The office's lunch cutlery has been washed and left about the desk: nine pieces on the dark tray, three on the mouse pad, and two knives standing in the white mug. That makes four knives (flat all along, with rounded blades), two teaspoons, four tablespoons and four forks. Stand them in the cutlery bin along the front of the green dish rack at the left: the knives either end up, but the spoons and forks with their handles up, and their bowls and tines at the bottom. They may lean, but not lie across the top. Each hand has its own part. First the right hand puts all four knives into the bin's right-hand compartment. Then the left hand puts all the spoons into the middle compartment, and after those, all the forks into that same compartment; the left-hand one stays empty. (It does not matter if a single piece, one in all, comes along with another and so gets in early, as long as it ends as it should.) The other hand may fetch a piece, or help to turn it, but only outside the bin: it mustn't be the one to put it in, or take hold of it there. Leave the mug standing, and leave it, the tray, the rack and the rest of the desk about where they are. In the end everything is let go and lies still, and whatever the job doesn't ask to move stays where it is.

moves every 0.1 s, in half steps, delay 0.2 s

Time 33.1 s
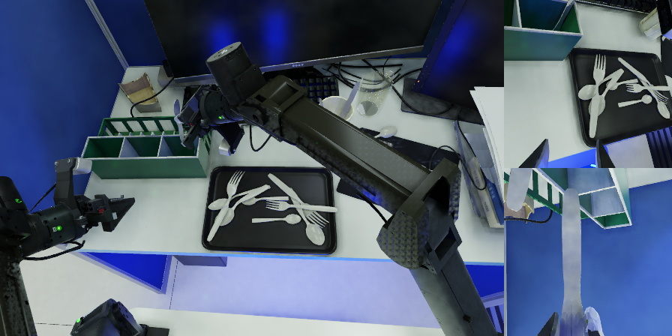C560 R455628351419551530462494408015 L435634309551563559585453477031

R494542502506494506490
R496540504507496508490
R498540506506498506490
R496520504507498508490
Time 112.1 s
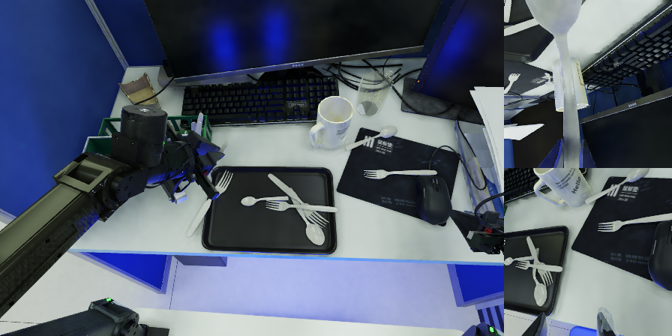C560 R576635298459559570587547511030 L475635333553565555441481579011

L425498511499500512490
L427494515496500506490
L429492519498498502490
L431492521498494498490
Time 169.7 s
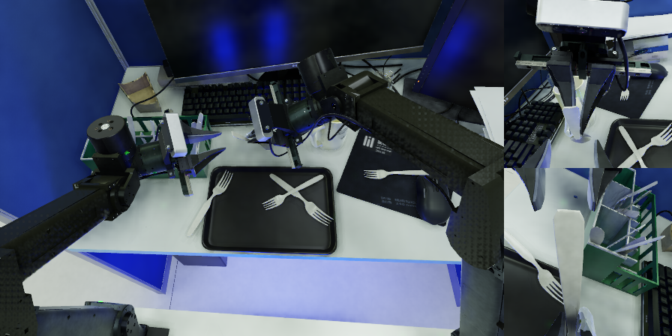C560 R490639342414552499479467592007 L478628336595508529526527407028

R496506498
R496504498
hold
hold
hold
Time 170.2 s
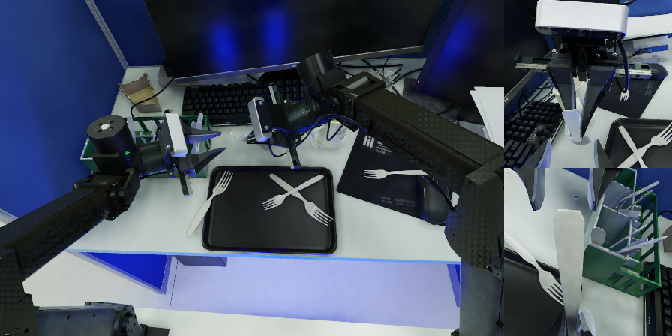C560 R489640342414551498479468592007 L478628336595508529526527407028

hold
L510502503500502498500
L518502507502502498500
L525502510504502496500
L525500512506502496500
L521500513
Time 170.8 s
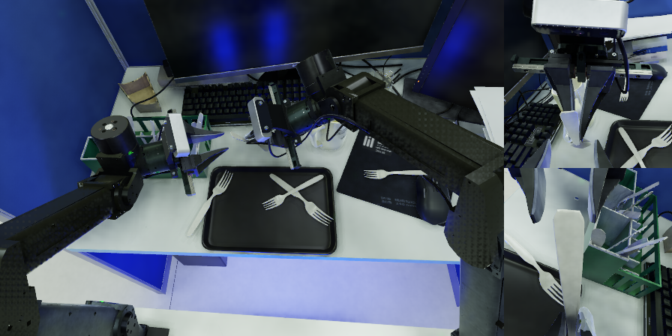C560 R489640342414551498479468592007 L480629336596507528525527407028

L517498511
L511496509502498498500
L511496509
L515496509
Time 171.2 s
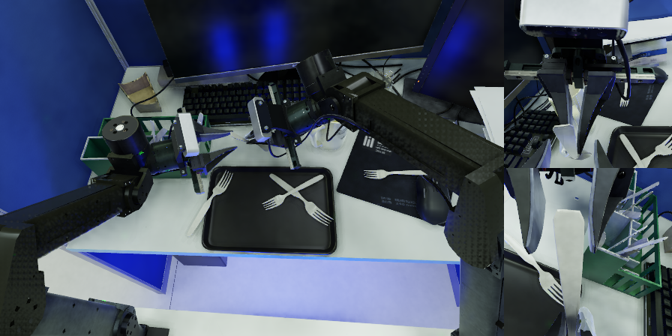C560 R489640342414551498479468592007 L484630337596505526524529407028

L517498509
L511496509
L505496508500498500472
L503496508500498500472
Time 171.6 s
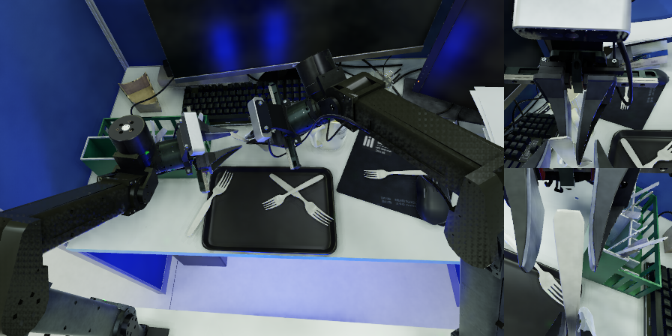C560 R489640342414551498479468592007 L486630338597505526523529407028

L502498506500498500485
L504498502500500500492
L504498502500500500492
L502498500500498500492
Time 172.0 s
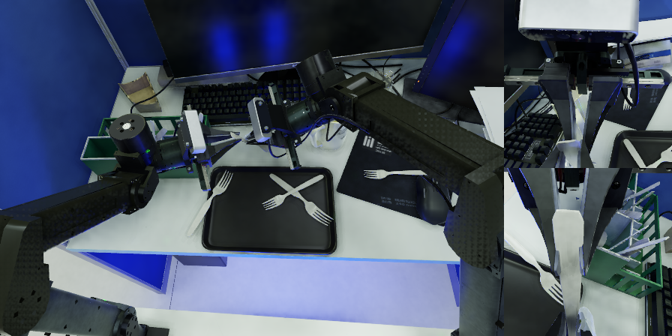C560 R489640342414551497479469593007 L486629339596505527524529407009

hold
hold
hold
hold
R500500500500500500518 L500500500500500500504
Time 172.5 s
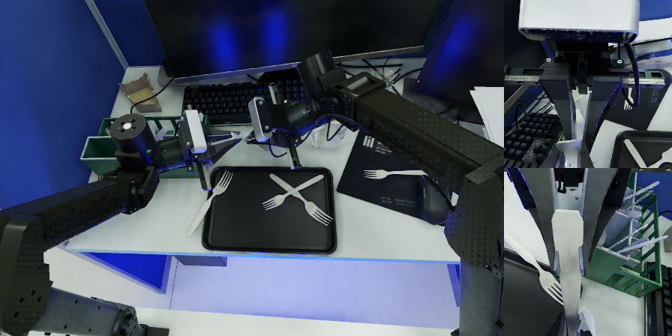C560 R489640342414551498479469593007 L486629339596505527525529408009

R500500500500500500518
R510496501500500500513
R524490502
R544480501 L486496501496496500500
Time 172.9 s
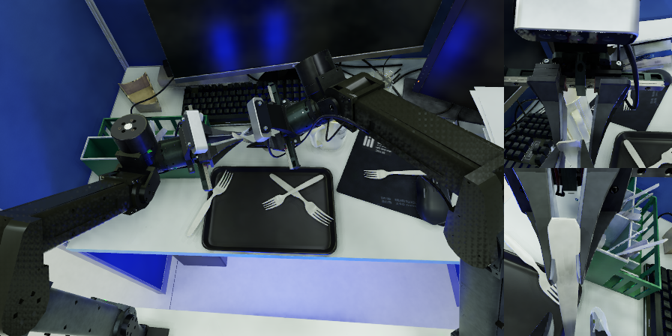C560 R489640342414551498479468592023 L487629339596505527525529408009

R560468500500500498500 L476494498494490502500
R570476497497502492500 L455492493486482503500
R574492497497504484500 L439494492478474505500
R576510495495508478500 L429500489472470506500
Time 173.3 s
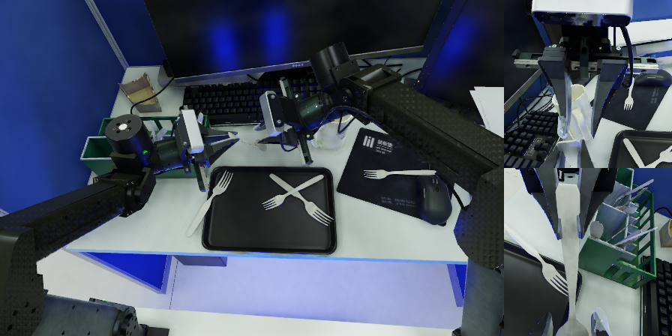C560 R496637343415552498480469593023 L484628338595506530528527408009

R576522495494510472500 L427508485468470506500
R578528497496510470500 L427518485464472504500
R580534497494510470500 L427522485464474504500
R580532497494510470500 L427522487464476504500
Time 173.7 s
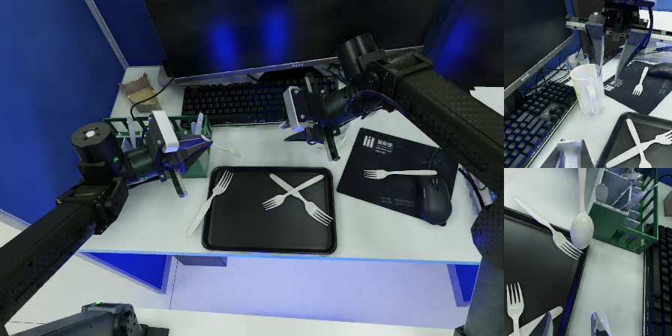C560 R509638343422562501481474595023 L471626335588514545543515411009

R580534497494510470500 L427516489468476506500
R578536495494510470500 L427506493474476508500
R578534495494510470500 L428502497479476509500
R580534495494510470500 L426496501481476513500
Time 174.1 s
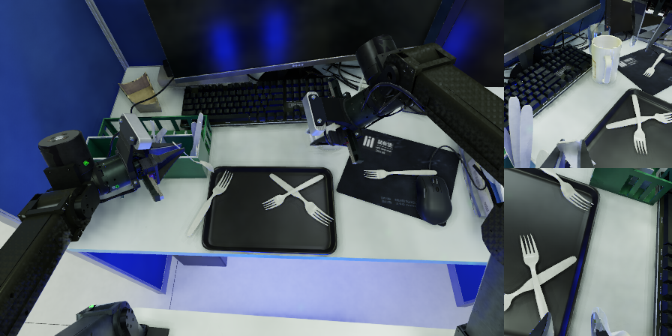C560 R523643343433575504483480597023 L457629334579527555558498419009

R580534493492510470500 L426492505483478515500
R580536493492510468500 L426488507485478519500
R578536493492510468500 L429490511485478521500
R578536493492510470500 L433486518485480523500
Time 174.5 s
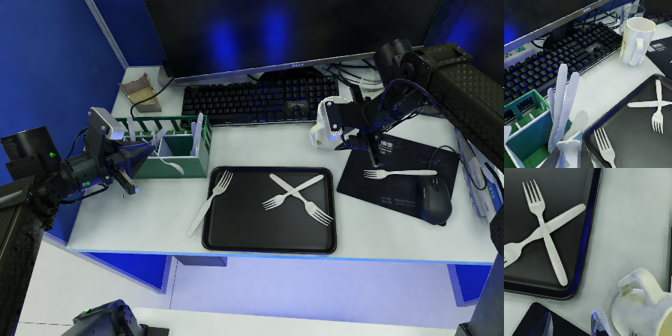C560 R536649343447585505487486598023 L443627335566540564571495430009

R580536493492510470500 L438482526485480523500
R580538491492510470500 L448482539487484521500
R580538491492510468500 L459482549487486519500
R578540491492510468500 L478486558491490513500
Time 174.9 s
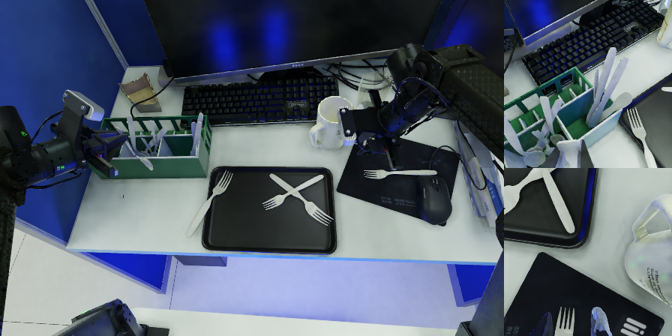C560 R549655344463593506492491599023 L431623339550553568580501440009

R578540491492510470500 L492488559493492509500
R580542491490510471500 L502492556494494504500
R578542493490510471500 L505492550496494502500
R578544493490510469500 L509500542
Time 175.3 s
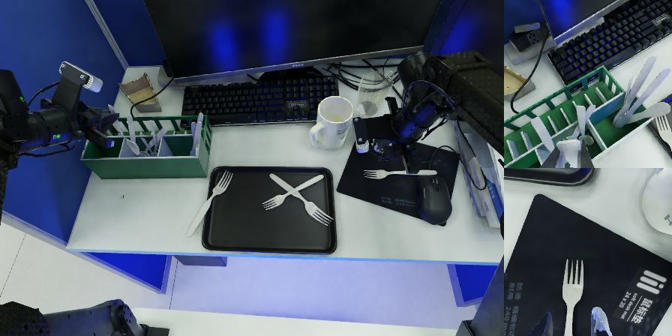C560 R562661343480598505497494600023 L427620350541561568583504445009

R576546491490510469500 L508506536
R551530491493506478500 L505522522
R527514490495504488500 L503534514
R511504491496502496500 L500548506
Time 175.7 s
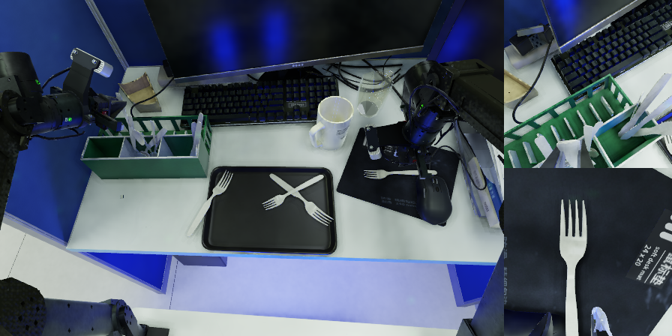C560 R574668343497600502502498600023 L429621357540563567584504446009

R509504489 L502552506
R507504489 L502556506
R509502489 L502552506
R507502491 L500534506
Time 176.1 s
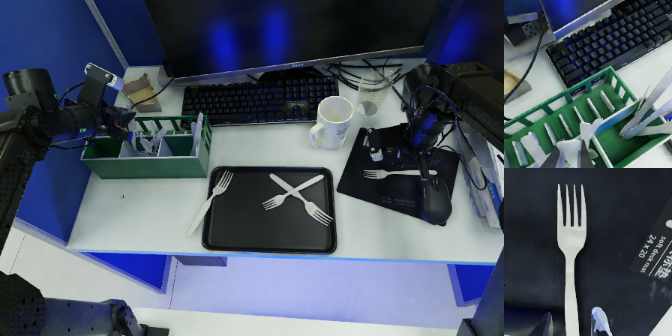C560 R576669343499600502503498600023 L430631357540563566585503447009

R506502494 L500526506
R502502496 L502526506
L502530504
L500522504
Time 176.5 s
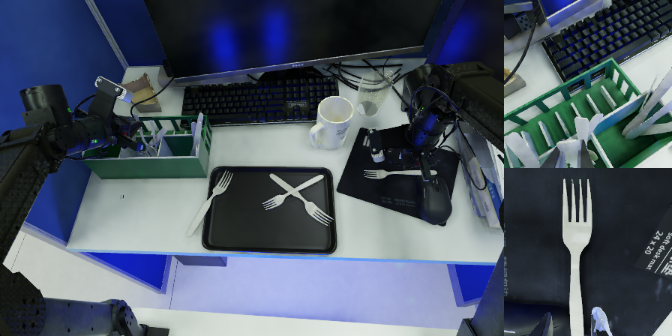C560 R576669342500600500503500600023 L430638357540563567584504447009

L498518504
L498516504
L500516506
L500516504
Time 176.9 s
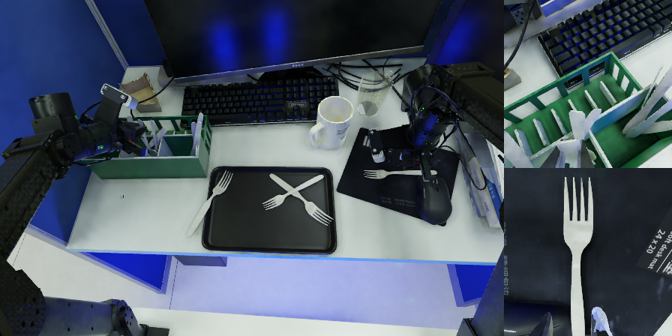C560 R577669342500600500504500600023 L430642357540563567585504447009

L500516504
L498516504
L498510504
L500504504
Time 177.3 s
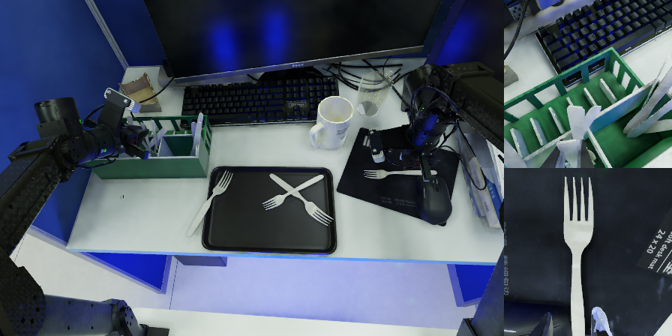C560 R577669342500600500504500600023 L431645357540562567584504447009

hold
hold
hold
hold
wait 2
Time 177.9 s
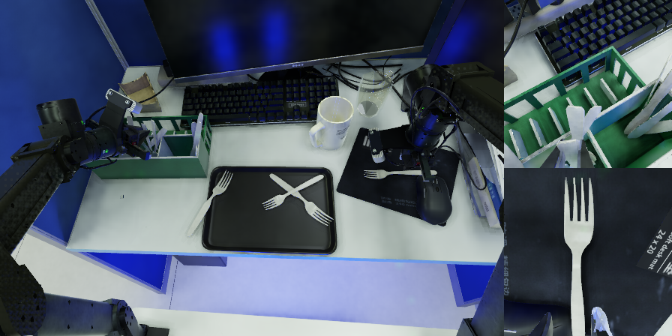C560 R577669342500600500503500600023 L431646358540562568584504447009

hold
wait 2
R500518500 L498500500500500498516
R502534500 L498500500500500498516
R500550504 L500494494500500498511
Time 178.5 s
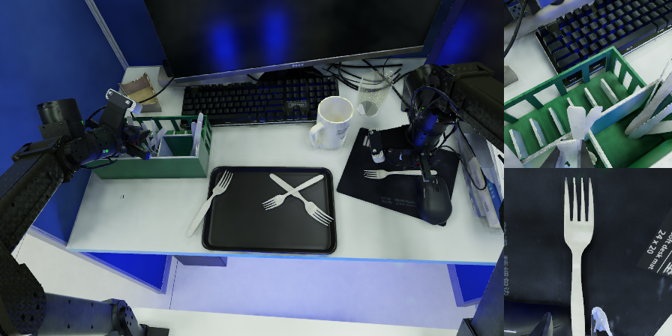C560 R577669342500600500503500600023 L431646358539562568585504447011

R500554506 L497486490
R501546508 L493472478
R501536508 L488460469
R501518508 L487450459
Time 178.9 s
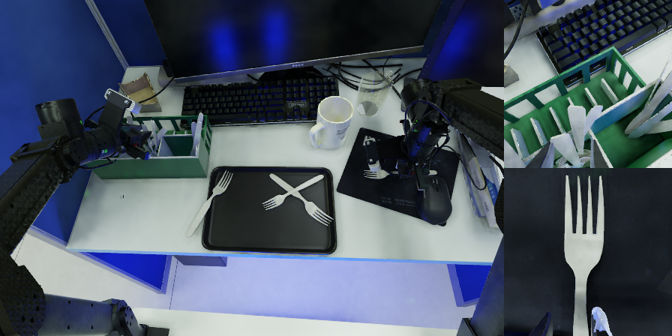C560 R577679341500600498503502600023 L430645357539562568585504447024

R500508506 L487450451
R500500504 L494468464
R500500504502500500477 L501488482
R500500502502500500477 L504500494
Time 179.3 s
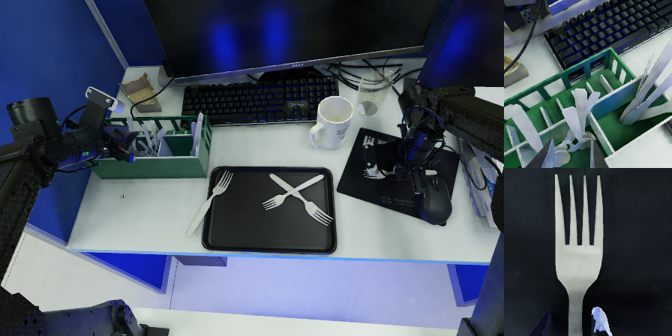C560 R577682341500600499503501600023 L427636351539562568585504448024

R500500502502500500490 L504498496
R500500502502500500493 L504498496
R500498502500500500493 L502498496
R500498502500500500493
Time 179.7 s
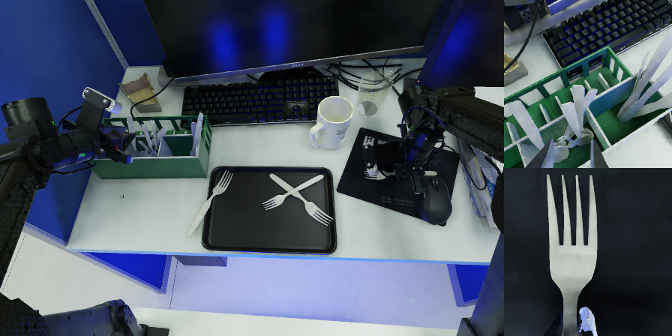C560 R577682341500600500503500600008 L427636350539562568585504447024

R500490502
R500480500
R500464500
R500456498
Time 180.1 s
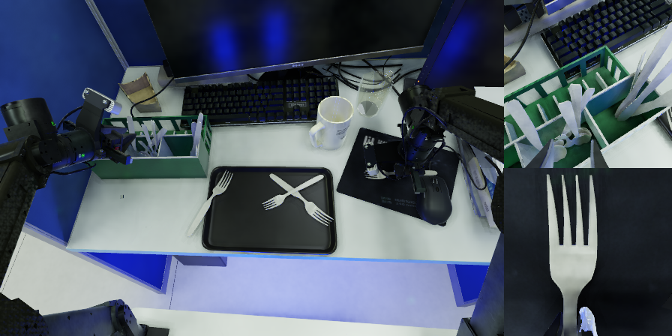C560 R577682342500600500503500600008 L427636349540562567585503447024

R500460500
R500468498
R500472496
R500472498
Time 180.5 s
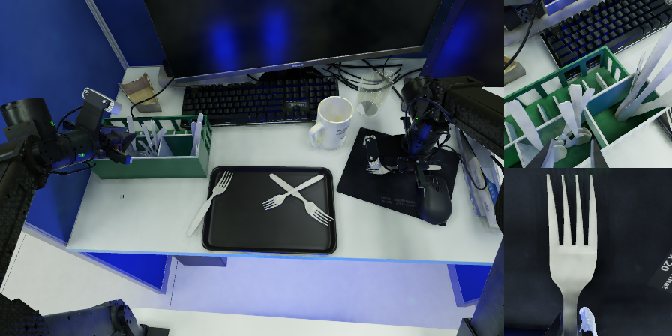C560 R577676342500600500503500600008 L427636349540562567585503447024

R500474498
R500478500
R500478498
R500476500
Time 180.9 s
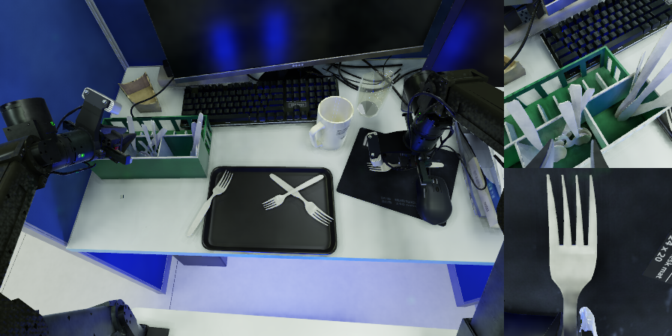C560 R577672342500600499503501600008 L427636349540562567585503447024

R500480500
R500488500
R500492498
R502492498
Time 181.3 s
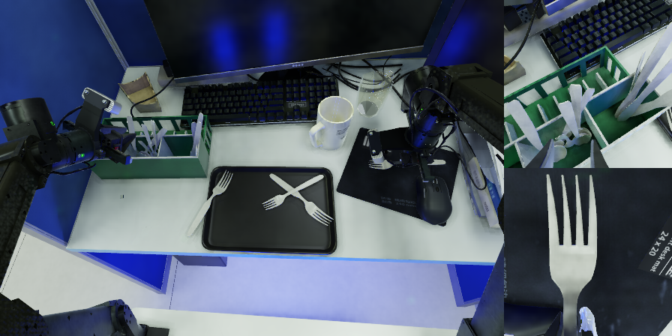C560 R577670342500600499503501600008 L427636349540562567585503447024

R500492498
R500494498
R500496500
hold
hold
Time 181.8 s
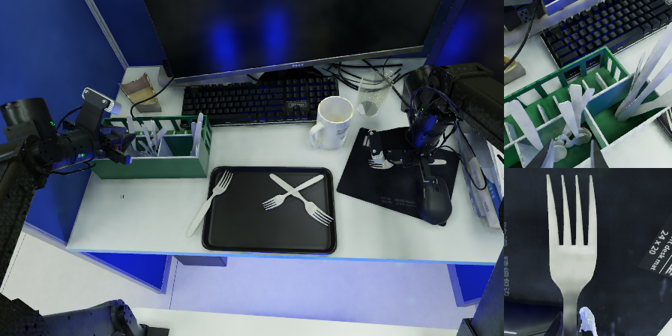C560 R577669341500600499503501600008 L427636349540562567585503447024

R501496492504496496493 L508492499494496500500
R501494482506490494493 L516484497490492499500
R494490468511478487493 L531472490480486497508
R490488463515470481493 L541466481472480496508
R482486463517464479493 L551468477470478498505
R480486467519464479493 L552476474468476498500
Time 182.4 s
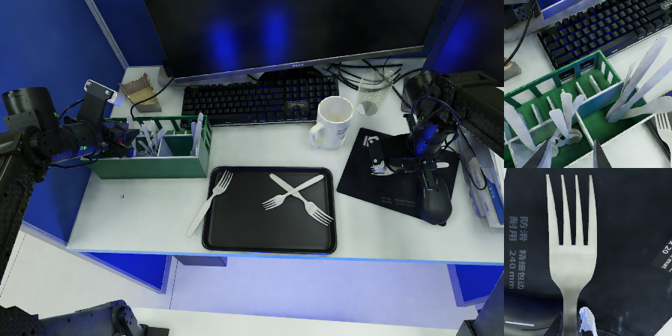C560 R576668336505600504495497600008 L432631348538566565587499450029

R474486472517462481493 L554482472470476500500
R468486478517462481493 L554484472472478502500
R465486484517462481493 L556488472474478506500
R463488486517462481493 L556490474478480507500
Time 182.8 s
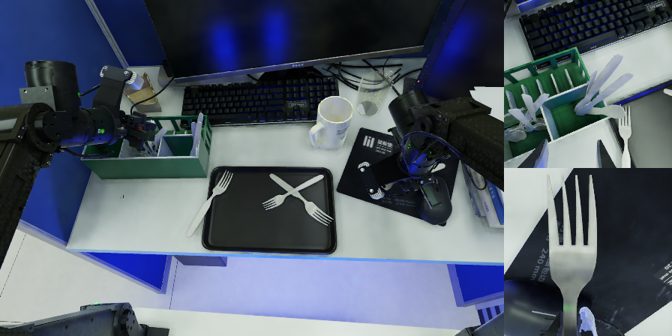C560 R571664329514598516471488595008 L444624344533575557591491460031

R461486489517462483493 L557494476483480509500
R459486491517464483493 L557496478485480509500
R458486495519464481493 L559496478489480511500
R458486497519464481493 L557498480493478511500
